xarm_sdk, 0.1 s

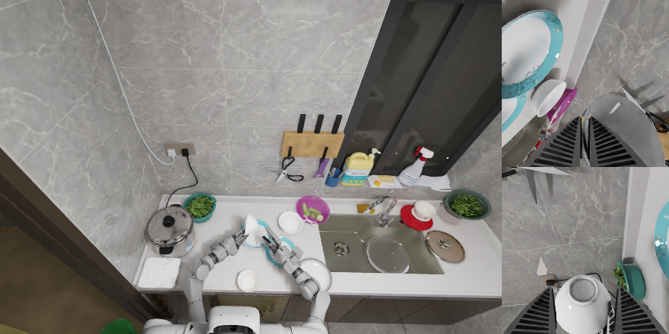R 541 -128 233, 80 60 4, -6 14 -99, 81. L 571 -26 201, 72 -67 -18, 48 29 83, 9. Camera -116 -33 1420, 70 -1 -71, 1 -100 2
right.set_servo_cartesian([540.9, -127.8, 233.4, -87.9, 8.3, -53.1])
right.set_gripper_position(571)
left.set_servo_cartesian([571.1, -26.3, 200.9, 102.4, 32.3, 53.4])
left.set_gripper_position(61)

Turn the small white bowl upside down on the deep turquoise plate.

right.set_servo_cartesian([541.6, -125.0, 236.1, -87.6, 8.3, -52.8])
left.set_servo_cartesian([571.5, -24.1, 202.7, 102.2, 32.3, 53.6])
left.set_gripper_position(0)
